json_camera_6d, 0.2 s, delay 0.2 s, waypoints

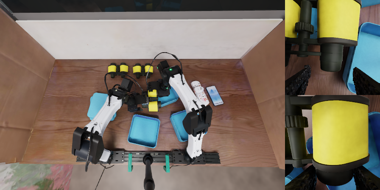R 113 -16 824, -15 38 91, -2 -92 38, 48. L -11 64 790, 56 29 77, 5 92 -39, 58. Camera 898, -1 -38 -93
{"right": {"position": [0.113, -0.016, 0.824], "rotation": [-0.988, -0.039, -0.151, -0.023, -0.923, 0.384], "gripper": 0.048}, "left": {"position": [-0.011, 0.064, 0.790], "rotation": [0.827, -0.257, -0.500, 0.052, 0.921, -0.387], "gripper": 0.058}}

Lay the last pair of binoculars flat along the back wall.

{"right": {"position": [0.113, -0.016, 0.823], "rotation": [-0.989, -0.040, -0.145, -0.020, -0.922, 0.387], "gripper": 0.004}, "left": {"position": [-0.001, 0.066, 0.796], "rotation": [0.836, -0.236, -0.496, 0.034, 0.923, -0.383], "gripper": 0.057}}
